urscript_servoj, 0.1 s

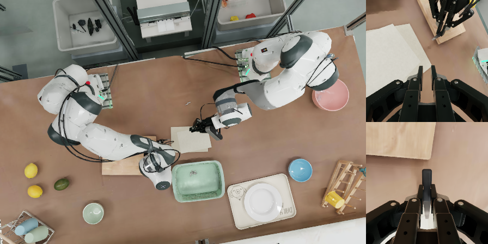R joints 33 33 7 -106 18 109 119, 340 -137 64, -57 0 -82, -82 1 57, 12. L joints 8 22 -56 -140 -136 157 122, 303 54 114, 12 -82 -56, -55 -52 65, 16. Camera 344 -4 1380, -7 1 -100, 18 98 0
servoj([0.5724, 0.5775, 0.1200, -1.8419, 0.3176, 1.9097, 2.0821]) # right
rq_move(219) # right
servoj([0.1312, 0.3784, -0.9820, -2.4448, -2.3813, 2.7347, 2.1321]) # left
rq_move(208) # left

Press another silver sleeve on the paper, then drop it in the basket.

rq_move(255) # right
servoj([0.0961, 0.1959, -0.9902, -2.6056, -2.5453, 2.5983, 2.2577]) # left
rq_move(210) # left
